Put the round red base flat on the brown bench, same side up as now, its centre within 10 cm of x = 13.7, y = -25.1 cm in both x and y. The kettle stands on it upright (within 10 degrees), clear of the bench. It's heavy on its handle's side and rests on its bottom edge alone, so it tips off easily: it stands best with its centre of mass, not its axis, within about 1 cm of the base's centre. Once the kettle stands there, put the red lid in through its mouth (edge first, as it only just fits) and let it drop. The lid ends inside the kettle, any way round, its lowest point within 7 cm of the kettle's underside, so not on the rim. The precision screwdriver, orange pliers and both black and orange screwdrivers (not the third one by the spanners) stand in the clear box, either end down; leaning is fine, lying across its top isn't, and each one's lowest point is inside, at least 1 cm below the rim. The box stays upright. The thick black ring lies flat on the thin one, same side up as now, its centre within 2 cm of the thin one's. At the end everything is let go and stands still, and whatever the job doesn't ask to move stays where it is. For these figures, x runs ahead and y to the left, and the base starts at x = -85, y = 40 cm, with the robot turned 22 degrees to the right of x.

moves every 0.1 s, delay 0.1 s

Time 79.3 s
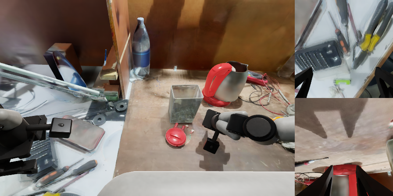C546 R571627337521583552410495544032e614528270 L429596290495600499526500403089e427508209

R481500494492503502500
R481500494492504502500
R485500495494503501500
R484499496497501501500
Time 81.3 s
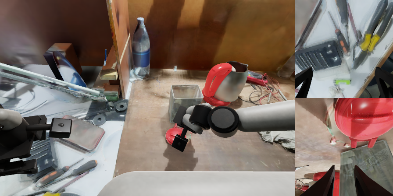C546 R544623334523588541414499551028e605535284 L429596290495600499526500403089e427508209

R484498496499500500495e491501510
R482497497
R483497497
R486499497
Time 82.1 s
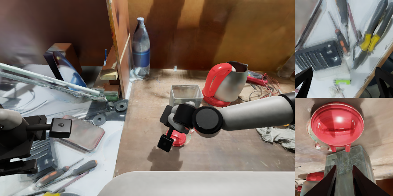C546 R531621332522589540413498550023e599538290 L429596290495600499526500403089e427508209

R491500501e489496509
R491501501e488495509
R491500501
R491501499
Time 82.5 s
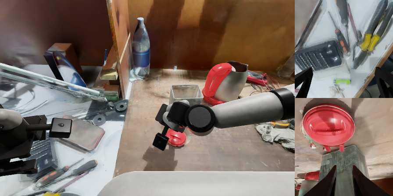C546 R528620333522589541414499551023e595537293 L429596290495600499526500403089e427508209

R493502499
R495502499
R496503498
R496503498e491494505
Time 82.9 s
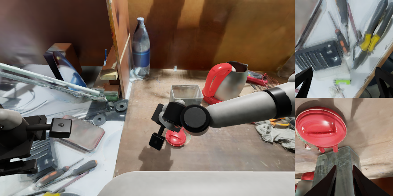C546 R524620333521589541413498550023e593538295 L429596290495600499526500403089e427508209

R496503499e491493506
R495500500
R494500500
R495502499
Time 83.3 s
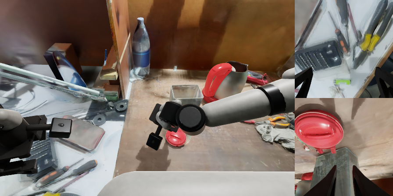C546 R523620333522589541414498550023e590537297 L429596290495600499526500403089e427508209

R496502500
R496502499e493495504
R497503498e492494504
R495501500
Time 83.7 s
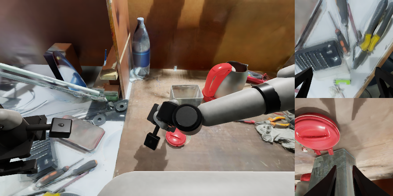C546 R521620333522589540414499551023e588537298 L429596290495600499526500403089e427508209

R495501500
R498502499
R501502499
R502502499
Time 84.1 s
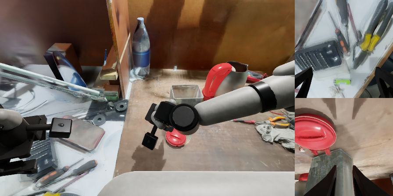C546 R519620334522589540414499550023e587536299 L429596290495600499526500403089e427508209

R501502499
R501502499
R501502499
R501502498
R501502498
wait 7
R501506501500500500492
R503511503500499500492
R503515504500499500495
R501511501
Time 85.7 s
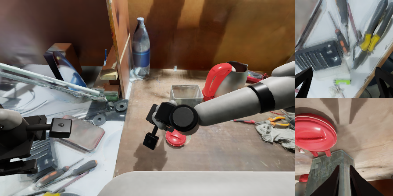C546 R521623335523589541414499551015e586537299 L429596290495600499526500403089e427508209

R500511500499499500494
R499512502499498501494
R501516503
R501516503
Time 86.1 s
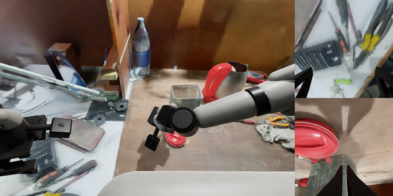C546 R522627335523589540414500551006e586539299 L429596290495600499526500403089e427508209

R500515503
R498510502
R499510503
R500512505
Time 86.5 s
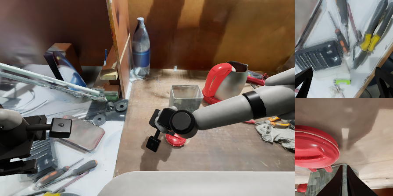C546 R523632337523589539414500551006e586542299 L429596290495600499526500403089e427508209

R501513505
R500512504
R502507498
R505503492
